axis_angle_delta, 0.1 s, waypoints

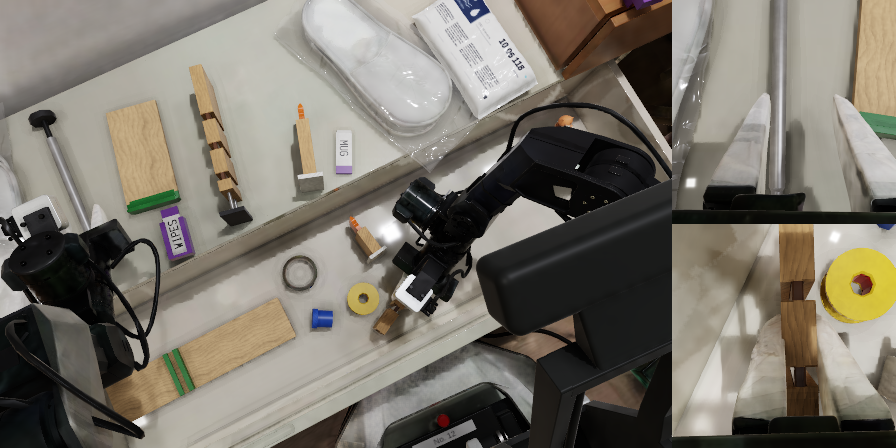R 247 -4 -138, -31 56 -76, 87 49 0, 18. L 512 377 64, 79 3 -61, 4 -100 0, 38. Camera 251 119 762, 17 -7 -98, -40 -92 0

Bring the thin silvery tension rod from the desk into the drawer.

right position: 0.1 0.0 -0.1; rotation: 0.49 -0.67 -0.56 0.2; gripper: 0.0
left position: 0.7 0.5 0.0; rotation: 0.00 0.87 0.49 0.8; gripper: 4.0
